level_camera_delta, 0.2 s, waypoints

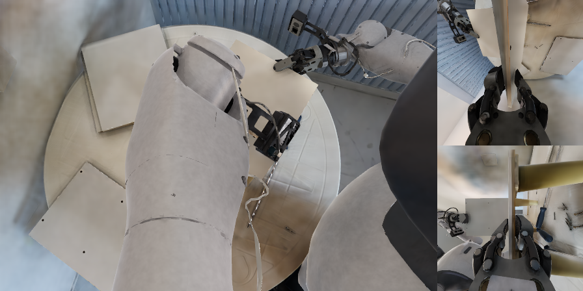R 147 920 435, -96 0 -30, 0 100 0, 13. L 7 646 215, 13 97 20, -53 24 -82, 18. Camera 1075, 0 97 25, 100 0 0

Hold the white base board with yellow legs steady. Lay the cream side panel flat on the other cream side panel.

R500500500500500500487 L495500496501500500482
